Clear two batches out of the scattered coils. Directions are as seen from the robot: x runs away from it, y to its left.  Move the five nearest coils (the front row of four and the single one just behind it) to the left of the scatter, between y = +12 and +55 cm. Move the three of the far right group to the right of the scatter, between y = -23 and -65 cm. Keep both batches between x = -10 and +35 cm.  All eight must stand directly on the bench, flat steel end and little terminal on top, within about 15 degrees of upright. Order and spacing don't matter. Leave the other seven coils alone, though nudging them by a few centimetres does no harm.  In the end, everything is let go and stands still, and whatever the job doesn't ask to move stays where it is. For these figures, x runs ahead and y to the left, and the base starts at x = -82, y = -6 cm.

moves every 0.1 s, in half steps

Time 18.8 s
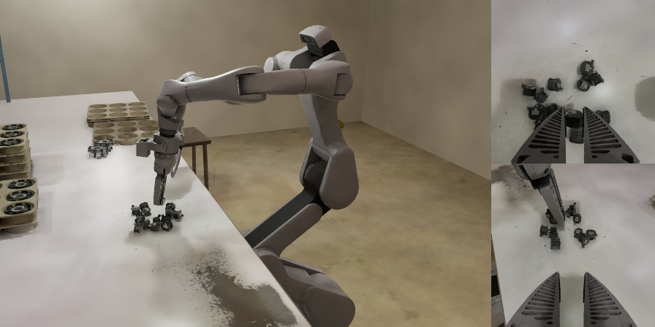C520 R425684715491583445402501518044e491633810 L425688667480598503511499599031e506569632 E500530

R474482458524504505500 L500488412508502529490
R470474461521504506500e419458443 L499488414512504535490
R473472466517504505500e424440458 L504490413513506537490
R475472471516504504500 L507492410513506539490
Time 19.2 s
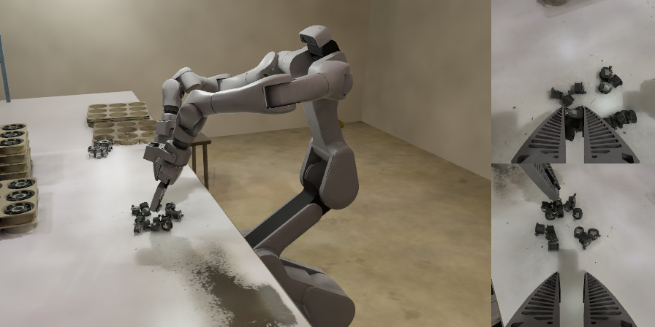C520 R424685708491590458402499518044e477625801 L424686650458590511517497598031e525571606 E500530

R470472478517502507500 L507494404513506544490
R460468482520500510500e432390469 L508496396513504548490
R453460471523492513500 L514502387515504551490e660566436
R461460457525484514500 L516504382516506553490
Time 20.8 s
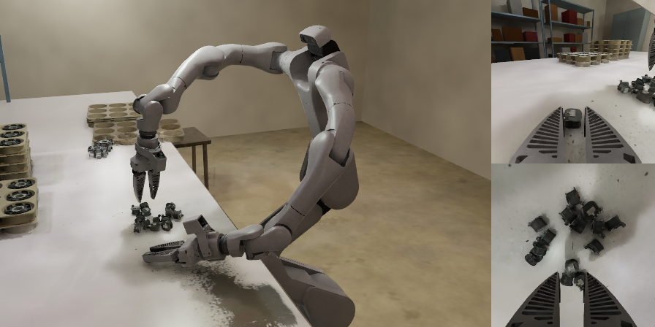C520 R413689676488598514423499436044e464588735 L428700599408528529530500595047e551612596 E500530

R505500493 L500498504500502500520
R505502498 L499496504
R503502497
hold
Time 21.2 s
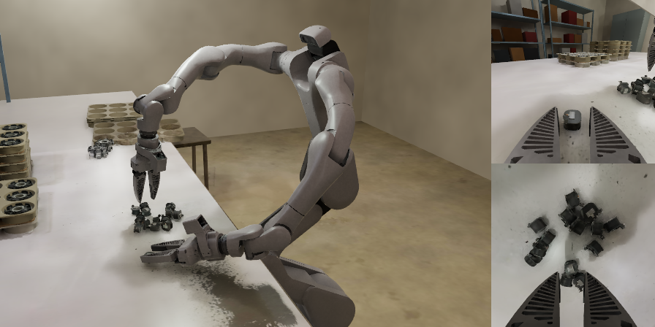C520 R413689675487598513423499436044e464588734 L427699599408528529530500595057e551612596 E500530

hold
hold
hold
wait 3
R499512504 L504492500
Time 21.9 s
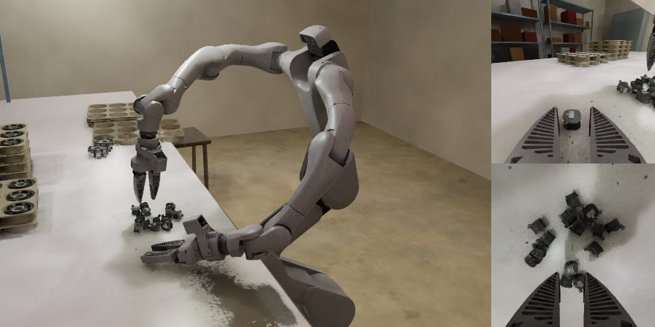C520 R413690675488598514423499436044e465588734 L428699600409528529531500595057e552611596 E500530

R498524506 L507484498
R495538507499500497500 L516462493
R493544508 L525446490496500500500
R493542506 L523442513473508502500
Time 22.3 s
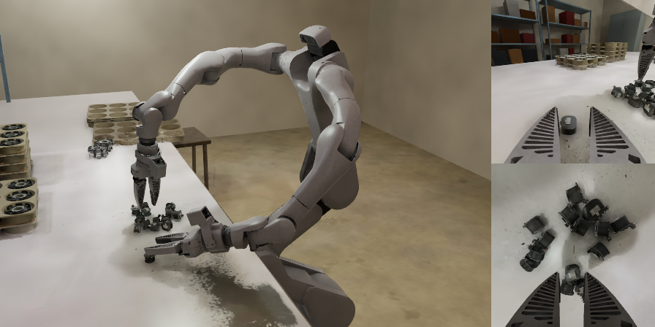C520 R413696676490599513423500436044e465592734 L432693601409530530533504594057e558604592 E500530

R494536504e503512497 L516446536454516502500
R492526503e503506497 L505454543443522503488
R495516496 L499464536438526506488
R494514498 L497476535438530506494
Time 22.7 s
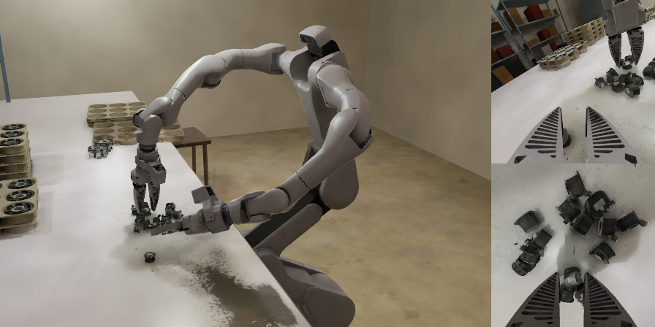C520 R412702677489599513423500436044e466595733 L434687610415541532549541577044e565593589 E500530

R497514501 L498480533438532506500
R497506501499500502474 L496482533438534506500
R496502500499500502474 L493482534440536505500
R495490502499500502488 L493484536442538505500
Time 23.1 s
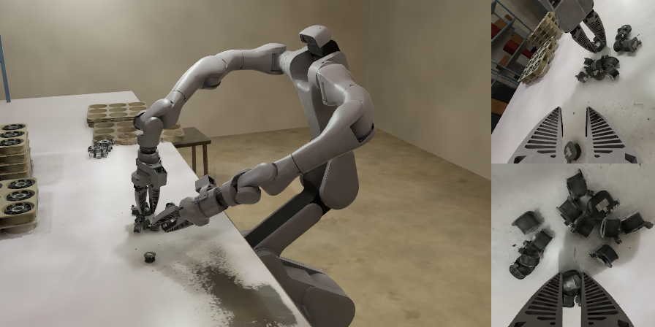C520 R413703677489599513424500435031e466595733 L434686618422553532562569537044e567586589 E500530

R495482502500500500488 L494486536444540506500
R493460502499502502488 L495488535454536503500
R494442500 L494488532463532503500
R492432499 L493490523475522503500
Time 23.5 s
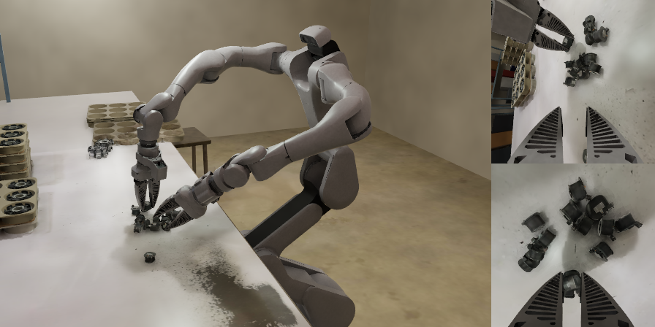C520 R413696677489599513424500435031e464590735 L434685623428562532565576499044e566583589 E500530

R492430499 L495492517484514502500
R494456500e498462499 L498496512494506500500
R494480500e501478496 L497496507
R493490497 L499498504
